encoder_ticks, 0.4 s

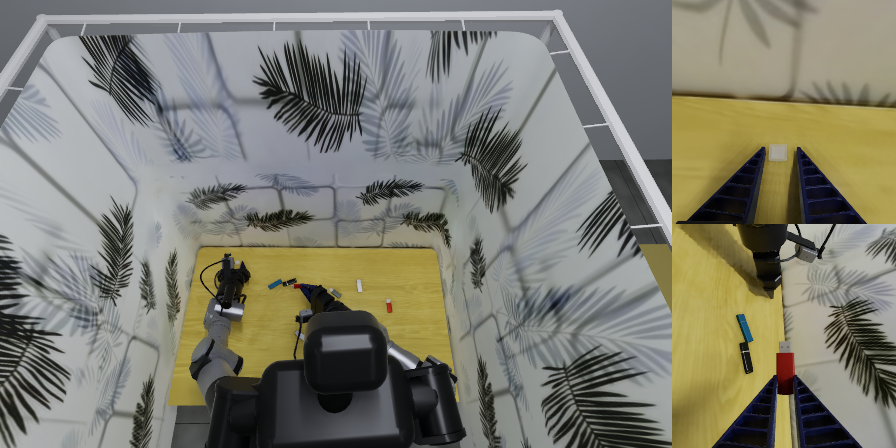R joints -19 -19 46 -95 6 17 -130, 428 90 120, 65 69 -30, 49 -8 87, 17. L joints -38 31 -29 -33 27 -6 69, 598 359 9, 89 0 -45, -1 -100 -1, 33. Camera -82 0 1422, 51 -4 -86, -7 -100 0
1827,1835,2575,967,2118,2244,566,17,1621,2402,1721,1678,2359,1979,2833,33

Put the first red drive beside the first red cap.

1827,1835,2575,967,2118,2244,566,0,1785,2507,1750,1368,2310,1977,2910,34
